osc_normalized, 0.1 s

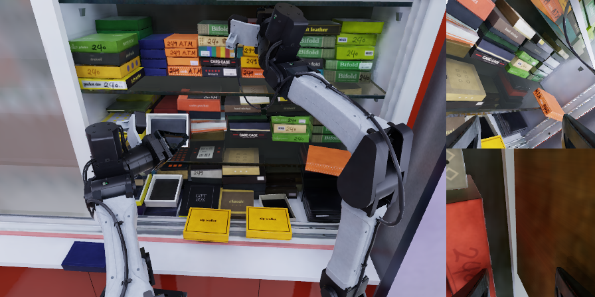R 412 -39 603, 93 4 37, -37 -2 93, 49. L 200 164 342, 79 -61 1, -44 -55 71, 59. Camera -383 -9 664, 87 9 -49, 11 -99 0

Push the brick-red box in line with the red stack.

[0.000, 0.000, 0.000, 0.000, 0.000, 0.000, -0.02, 0.000, 0.000, 0.000, 0.000, 0.000, 0.000, -0.21]
